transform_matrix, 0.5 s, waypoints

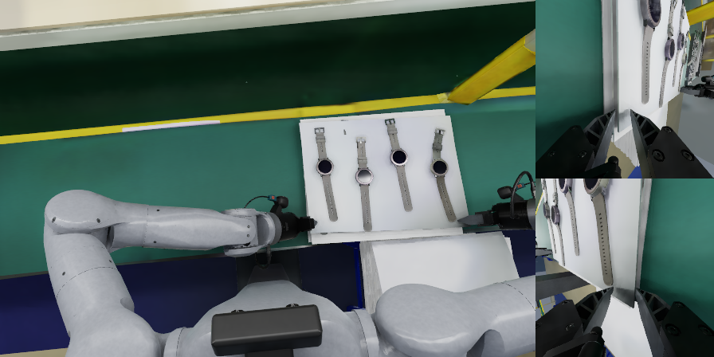R 148 -536 38, 0 61 -79, 3 -79 -61, 31. L 174 -129 38, 2 -71 -71, -2 -71 71, 22. Camera 159 -9 990, 16 -2 -99, -10 -100 0
right matrix: 1.000 0.031 0.003 0.148 0.023 -0.793 0.609 -0.536 0.021 -0.609 -0.793 0.038; gripper: 0.031
left matrix: 1.000 -0.022 0.017 0.174 -0.004 -0.708 -0.706 -0.129 0.027 0.706 -0.708 0.038; gripper: 0.022

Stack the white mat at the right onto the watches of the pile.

right matrix: 1.000 0.027 0.007 0.148 0.019 -0.835 0.549 -0.544 0.021 -0.549 -0.836 0.052
left matrix: 1.000 -0.020 0.016 0.174 -0.004 -0.738 -0.675 -0.116 0.026 0.675 -0.737 0.055
